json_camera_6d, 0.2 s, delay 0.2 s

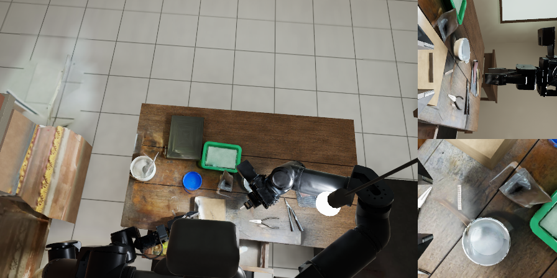R 178 237 1235, -2 35 94, 84 -50 20, 60. L -36 320 1262, 92 -34 18, 38 86 -33, 49. Camera 1348, 1 -36 -93
{"right": {"position": [0.178, 0.237, 1.235], "rotation": [-0.539, -0.792, 0.288, 0.842, -0.499, 0.203], "gripper": 0.060}, "left": {"position": [-0.036, 0.320, 1.262], "rotation": [0.046, -0.373, -0.927, 0.380, 0.864, -0.329], "gripper": 0.049}}

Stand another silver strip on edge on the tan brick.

{"right": {"position": [0.178, 0.237, 1.235], "rotation": [-0.539, -0.792, 0.288, 0.842, -0.499, 0.203], "gripper": 0.060}, "left": {"position": [-0.035, 0.320, 1.268], "rotation": [0.046, -0.373, -0.927, 0.382, 0.864, -0.329], "gripper": 0.043}}
